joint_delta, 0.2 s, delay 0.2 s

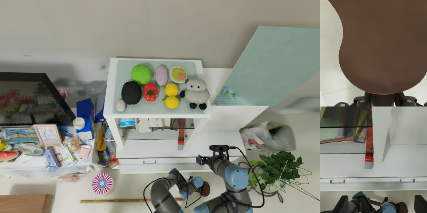R joints -72 -55 -111 -77 82 16, 379 -334 845, 48 0 -87, -1 -100 0, 88. L joints -145 -171 -66 -34 92 50, 319 -395 63, 1 1 -100, -97 25 0, 33. Camera 149 -2 1774, 50 -9 -86, -4 -100 8

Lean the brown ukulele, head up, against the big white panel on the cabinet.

L498547398676490483468
